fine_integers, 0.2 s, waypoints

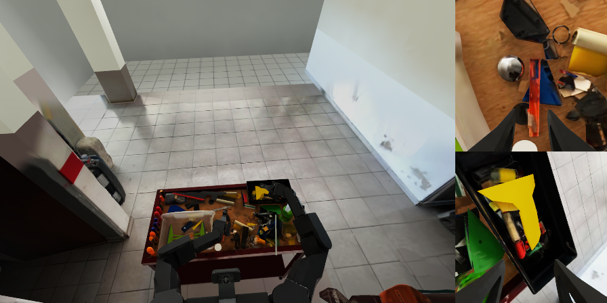R 620 -320 186, 53 -1 -85, 77 -40 49, 52. L 442 15 56, 25 -8 -97, -30 -95 0, 34. Camera -45 -11 1264, 70 -3 -72, -6 -100 -2
61961,-31999,18563,23055,15046,6520,5161,44152,1462,5606,30362,-4674,4044,3394

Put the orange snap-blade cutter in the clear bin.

61961,-31993,18554,23048,15055,6518,5268,44557,1143,3758,30373,-4761,4027,3464
